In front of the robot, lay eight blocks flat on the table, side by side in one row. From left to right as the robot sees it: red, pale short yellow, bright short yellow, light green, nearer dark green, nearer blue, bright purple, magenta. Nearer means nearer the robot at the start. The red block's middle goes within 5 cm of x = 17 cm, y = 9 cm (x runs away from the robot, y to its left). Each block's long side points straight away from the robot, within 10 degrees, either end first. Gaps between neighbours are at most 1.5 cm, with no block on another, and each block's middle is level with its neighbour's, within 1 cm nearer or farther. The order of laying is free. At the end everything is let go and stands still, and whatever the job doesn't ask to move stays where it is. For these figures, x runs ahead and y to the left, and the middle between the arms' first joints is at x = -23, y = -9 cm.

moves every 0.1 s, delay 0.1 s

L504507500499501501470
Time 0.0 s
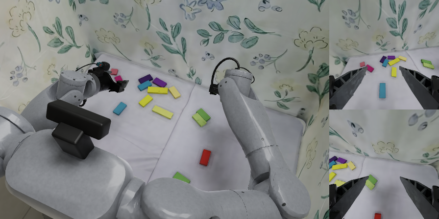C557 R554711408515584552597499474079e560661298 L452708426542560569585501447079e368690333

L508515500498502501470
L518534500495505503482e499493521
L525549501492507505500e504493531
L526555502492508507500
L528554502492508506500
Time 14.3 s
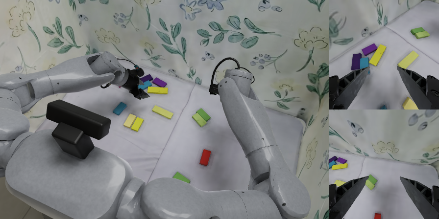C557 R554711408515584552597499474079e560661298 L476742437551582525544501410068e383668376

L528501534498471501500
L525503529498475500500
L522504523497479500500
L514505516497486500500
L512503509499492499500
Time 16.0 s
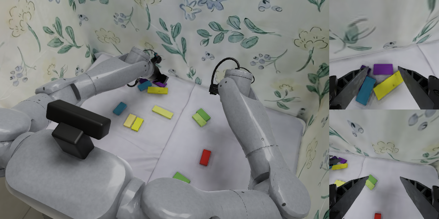C557 R554711408515584552597499474079e560661298 L489747457531585543582500442072e415674377

L506517509
L502516504
L500512501
L499508500
L499504499
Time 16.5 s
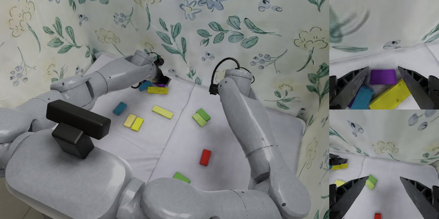C557 R554711408515584552597499474079e560661298 L491754460530585543582500443073e425670377

L498502497
L498501497500500500477
L499501498500500500477
L500496499500500500487
L500492499499500500491
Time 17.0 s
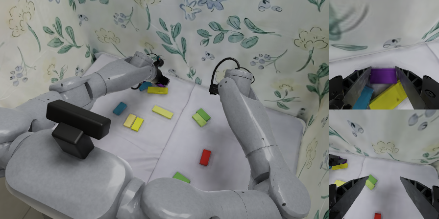C557 R554711408515584552597499474079e560661298 L491755460530585544582500442059e424671377

L500486500499500499491
L500481501500500500491
L500488501
L501496500
hold
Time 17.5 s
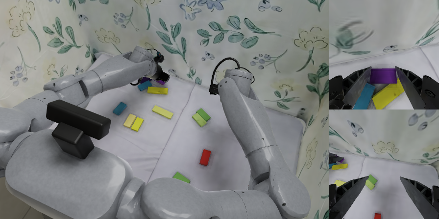C557 R554711408515584552597499474079e560661298 L491749460530585543582500442059e420671378

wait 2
L501499491500504500490
L503497483500508500490
L506496464500518500490
L509495449500527500490
L508497442500530500490
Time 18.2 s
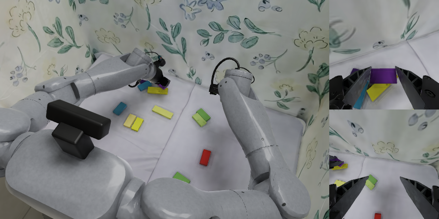C557 R554711408515584552597499474079e560661298 L494746449539585536569499428059e412672378

L507497442500530501490
L507498443501530501490
L509497444501529500490
L508500443501529500490
L509501443501530500490e497484509
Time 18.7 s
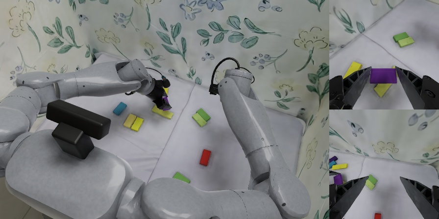C557 R554711408515584552597499474079e560661298 L499745419552584511522499402059e399669380

L508503443500530501490e504485509
L508504445501530501490
L509506451501526500490
L508508457500522500490
L505510471500515501490
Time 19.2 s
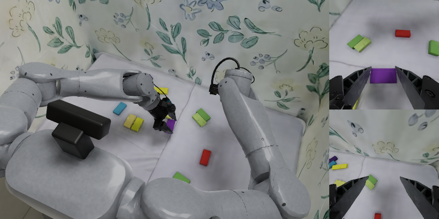C557 R554711408515584552597499474079e560661298 L504747391551584485472500404059e401664383

L503511483501509501490
L501514493501504500490
L500516497
L498515499
L499510499
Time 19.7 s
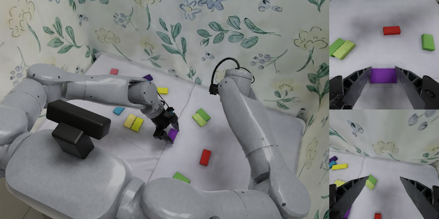C557 R554711408515584552597499474079e560661298 L505753385549585479461500408059e405665383

L500505500500500500514
L500503500500500500512
L500502500500500500507
hold
hold
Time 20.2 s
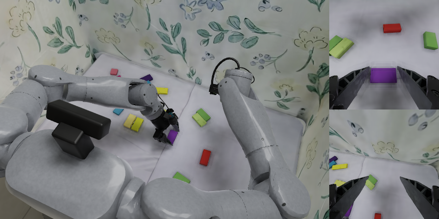C557 R554711408515584552597499474079e560661298 L505755385549585479461500408069e405666382

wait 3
L500492500
L500483500
L501477493500502499481
L501476485499503498481
L501481463498507497489
L501486448497509495500
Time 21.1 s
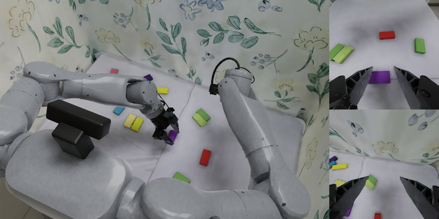C557 R554711408515584552597499474079e560661298 L506747380550584477458500409051e403664383

L500492438497511495500
L498496438497511496500
L499497446497510496500
L500499454497508496500
L500502469498505498500
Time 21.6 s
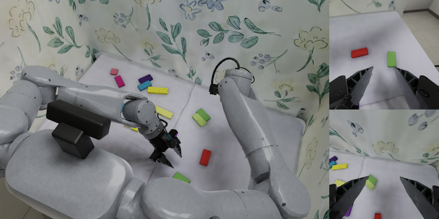C557 R554711408515584552597499474079e560661298 L506744352551578465443501418050e400666381

L499503479498504499500
L500502491e499507496
L500501496e499505497
hold
hold
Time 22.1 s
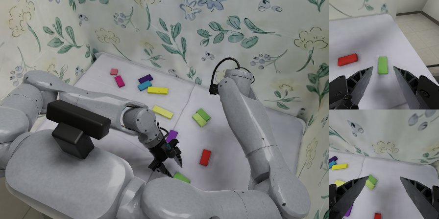C557 R554711408515584552597499474079e560661298 L506745345551577461439500421050e401669380

hold
L504503498
L508507495
L511513491500499500500
L511518490
L506519492
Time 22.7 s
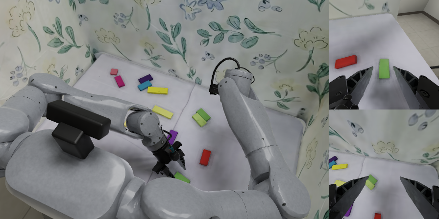C557 R554711408515584552597499474079e560661298 L510748343552577461440500420050e404672379

L503517496
L501513499
L500510499
L499505499500499500469
L499502499500499500469
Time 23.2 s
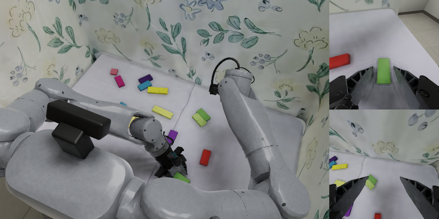C557 R554711408515584552597499474079e560661298 L511755342552577461440500420044e407675377

L499496499500500500482
L499491500500500500491
L500484500500500500491
L500480501500500500491
L501486501
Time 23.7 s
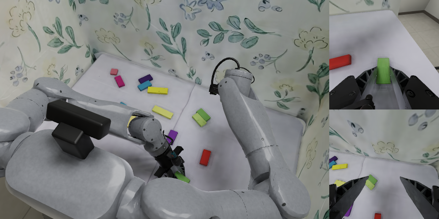C557 R554711408515584552597499474079e560661298 L511751341551577462441500420029e406674377

L501495501
hold
hold
L497498504500496500490
L495496508500492500490
L490495518500482500490
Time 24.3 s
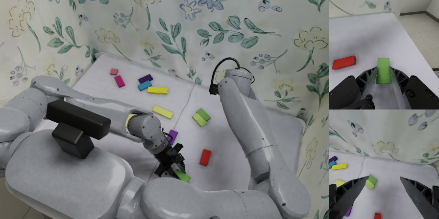C557 R554711408515584552597499474079e560661298 L511748343553577464444500417029e403673377

L487495527500474500490
L483496528499471500490
L483495527499471500490
L483496527499471500490
L483496527499471499490
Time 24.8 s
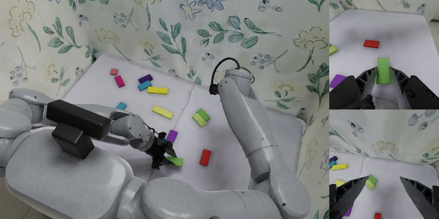C557 R554711408515584552597499474079e560661298 L504746358563577494489501401029e388679369

L483497527499471499490
L483498527499471500490
L483500527499471500490
L485500526498471499490
L485501526498471499490
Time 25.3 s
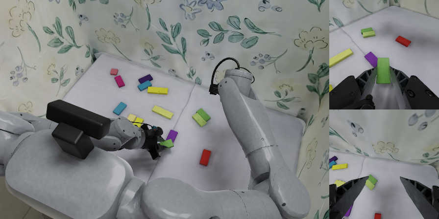C557 R554711408515584552597499474079e560661298 L495745374558577528542501409029e381687355

L486502526499471499490
L486505526499471499490
L485507527499470499490e517515479
L487507524499474500490
L490508519499479500490
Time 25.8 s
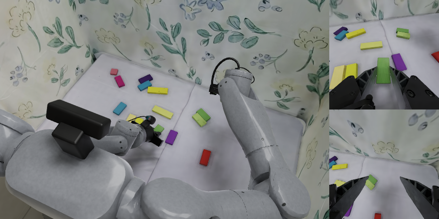C557 R554711408515584552597499474079e560661298 L487747389536577553583501444029e385696343

L494508513500486499490
L496509508500491500490
L497513504500496500490
L500516501
L499514500
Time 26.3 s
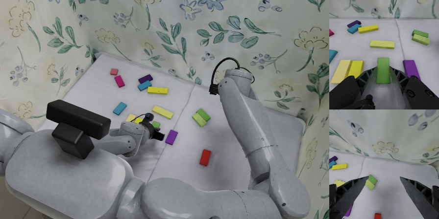C557 R554711408515584552597499474079e560661298 L484752394526576559592499460029e391698339

L499509499
L500503500500500500514
L500501499500500500511
L500501499500500500507
L501501500
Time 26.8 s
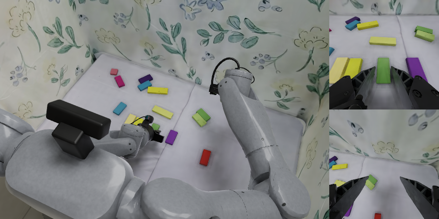C557 R554711408515584552597499474079e560661298 L484755394526577559592500460039e391698339

L501500500
hold
hold
L500491500
L500482500
L509478503500503500540
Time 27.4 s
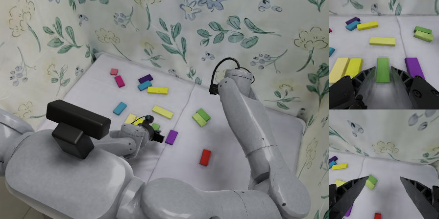C557 R554711408515584552597499474079e560661298 L484753394526577559592500460039e392698340

L517479505500506500540
L540481510500513499526
L558486514500520499507
L564490517501522500500
L563493517502521501500
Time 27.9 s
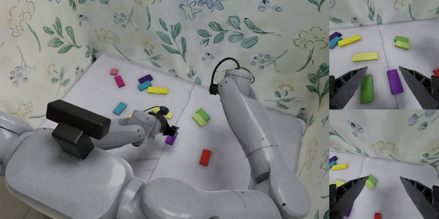C557 R554711408515584552597499474079e560661298 L502745397539577550580499440078e400696349

L554496515502518500500
L546498514501516500500
L530501511501511501500
L518501508501506501500
L508503503
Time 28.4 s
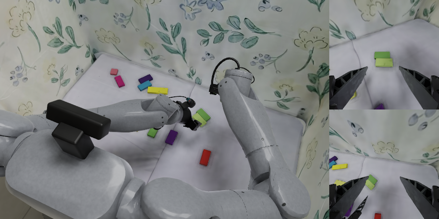C557 R554711408515584552597499474079e560661298 L525744403552576538560499420078e415688362

L502501502
hold
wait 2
L504504503
L509509506
L512514509
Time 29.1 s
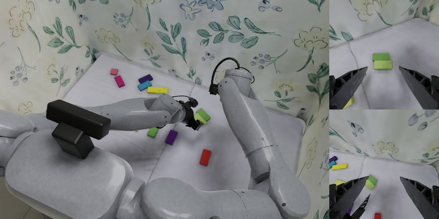C557 R554711408515584552597499474079e560661298 L528746404552577538559500419078e418687363

L512517510
L507517507
L503517503
L501513501
L500509500
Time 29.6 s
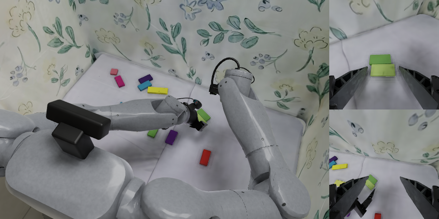C557 R554711408515584552597499474079e560661298 L532753407552577538559500419078e425685363

L500503500500500500472
L500501500500500500472
L500496500500500500483
L500492500500500500491
L500485501500500500491
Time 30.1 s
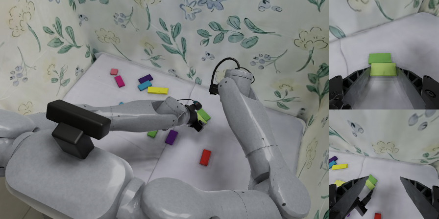C557 R554711408515584552597499474079e560661298 L532754407552577538559500419059e425685363

L500481502500500500491
L500486502
L500495501
hold
hold
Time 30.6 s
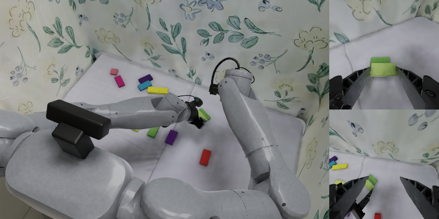C557 R554711408515584552597499474079e560661298 L532749407552576538558500419059e422685365

hold
L492498499500503500490
L485496498500507500490
L466496496500516501490
L452495495501524501490
L443496499502526501490
L443497498501526501490
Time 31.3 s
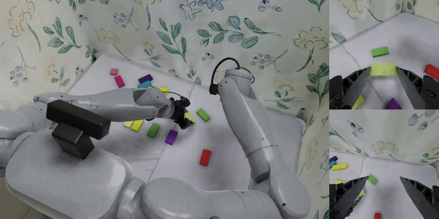C557 R554711408515584552597499474079e560661298 L519747403561576521534499406059e406680371

L443498497501526501490
L443499497501525501490
L443502497501525501490
L443504497501525501490
L450507499501521501490
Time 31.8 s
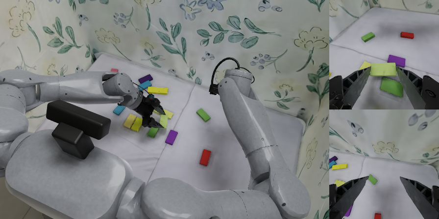C557 R554711408515584552597499474079e560661298 L491746398564576489485499401059e385665378

L457509500501518501490
L472510499501512501490
L482511501501507501490
L492513499500504500490
L497516501
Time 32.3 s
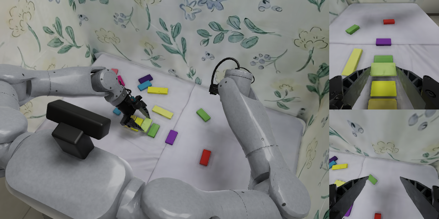C557 R554711408515584552597499474079e560661298 L476750398560576475461500408059e380661379

L499514499
L499510499
L500505499500500501514
L500503499500500501511
L500501500500500500507
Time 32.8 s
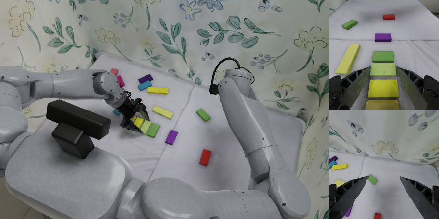C557 R554711408515584552597499474079e560661298 L475754398559577475461500408066e382663379

hold
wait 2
L499492500
L499484500
L494478506500501501509
L488477512501502501509
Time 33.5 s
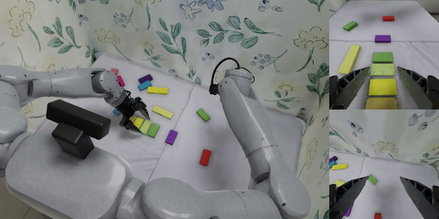C557 R554711408515584552597499474079e560661298 L474751397558577474460499408071e380661379

L471481527502504502505
L456486538503506504500
L449491547504505506500
L449494545504506506500
L456498539503505505500
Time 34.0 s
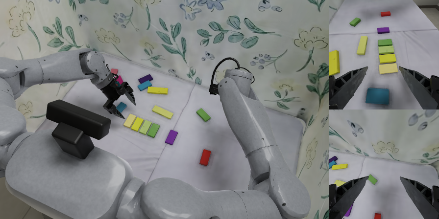C557 R554711408515584552597499474079e560661298 L456744412550581471451500413077e378655380

L464500533503504504500
L477502522502503502500
L485503514501501502500
L493502506
L498500502
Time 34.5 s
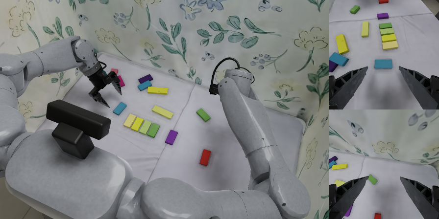C557 R554711408515584552597499474079e560661298 L442745424545585471446500416077e380654382

hold
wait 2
L504504497
L508508494
L511514491
L511517490
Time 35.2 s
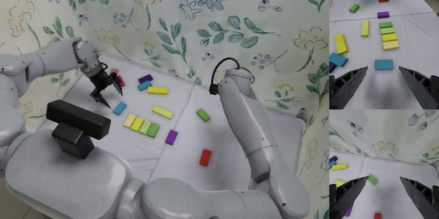C557 R554711408515584552597499474079e560661298 L444746423544585472446500416077e382655382

L507518493
L503518496
L501514498
L500510499
L499505500500499499471
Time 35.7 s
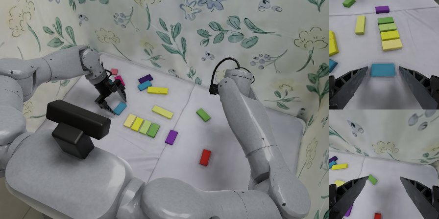C557 R554711408515584552597499474079e560661298 L446754421544585471446500416077e385658382

L499502500500499499471
L499496500500500500483
L501491500500500500491
L501484501500500500491
L500480501500500500491
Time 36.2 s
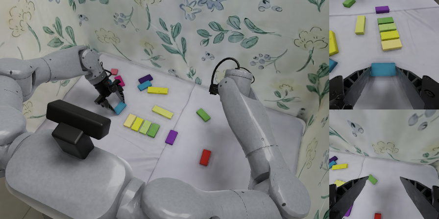C557 R554711408515584552597499474079e560661298 L446753421544585471446500416058e384658382

L501486501
L501495501
hold
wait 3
L508497495500499500490
L515496490500498500490
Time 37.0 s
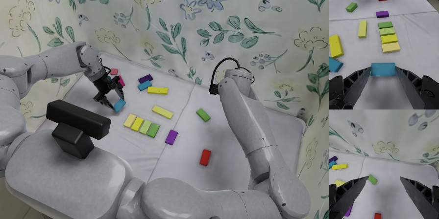C557 R554711408515584552597499474079e560661298 L446749421544585471446500416058e382656382

L533495478500497499490
L547494469500496499490
L554495460500497499490
L554496460500496499490
L554498460499496499490
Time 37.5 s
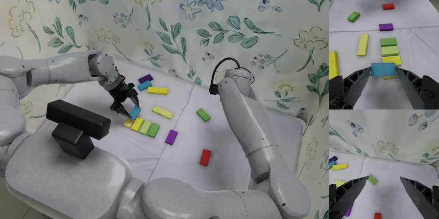C557 R554711408515584552597499474079e560661298 L466747408546585476454500411058e382657382

L555500461499497499490
L548503465500498499490
L541505469500498499490e520519497
L527507479e515516496
L518507485499499499490
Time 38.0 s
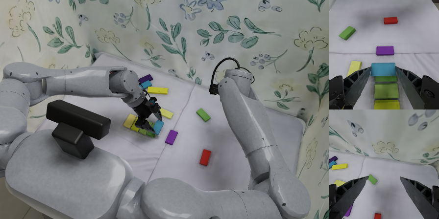C557 R554711408515584552597499474079e560661298 L489748393548585479460500409058e391663382

L507512495
L502516498
L500514500
L499510499
L500505500500500500514
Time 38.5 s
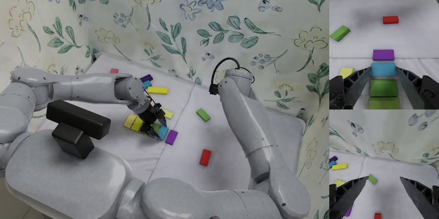C557 R554711408515584552597499474079e560661298 L493754390549584479461500408058e395667380

L499503500500500500512
L499502500500500500507
hold
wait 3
L500492500
L500483500
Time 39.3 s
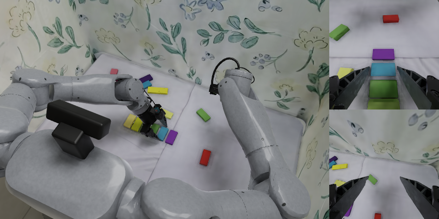C557 R554711408515584552597499474079e560661298 L493754390549584479461500408068e394667380

L495476507501498501510
L489475515501495501510
L475479532501488502506
L462484546501483503500
L456488553502481503500
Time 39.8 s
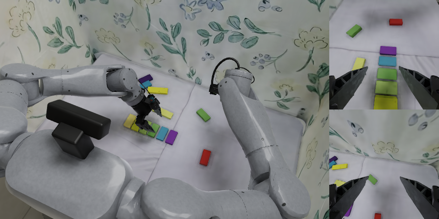C557 R554711408515584552597499474079e560661298 L485745398549586485472499404077e387662381

L456490553501481503500
L456493551500481504500
L455495553501481504500
L456496553501481504500
L456498553500481504500
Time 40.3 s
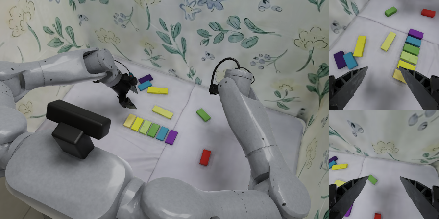C557 R554711408515584552597499474079e560661298 L462742424545589502505500400078e377657379

L456499553500481504500
L456500552499481504500
L462502545499483503500e507504502
L469502539500486502500e510505503
L481505524499490501500
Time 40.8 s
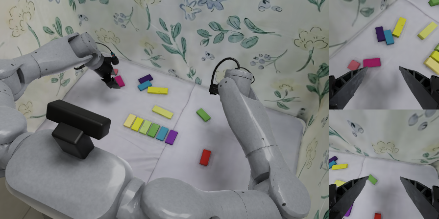C557 R554711408515584552597499474079e560661298 L440743449536592514536501407078e377657379

L488505516499494501500
L497502507
L500499503
hold
hold
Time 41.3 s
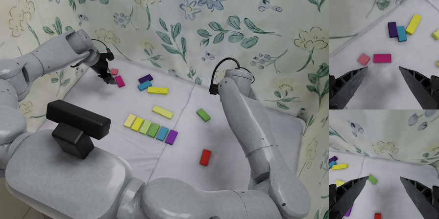C557 R554711408515584552597499474079e560661298 L436744455533593516543500410078e381658380

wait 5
L504505502
L508509503
L512513504
L513517505
L509518503500501499500
L505517500
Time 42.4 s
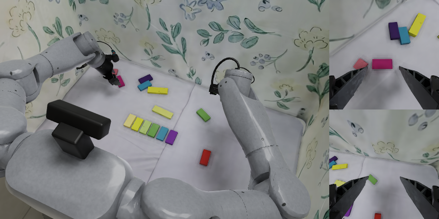C557 R554711408515584552597499474079e560661298 L441750457534593516542500409078e387660382

L499514499
L500510499
L500505500500500501472
L500502499500500500472
L500496500500500500483
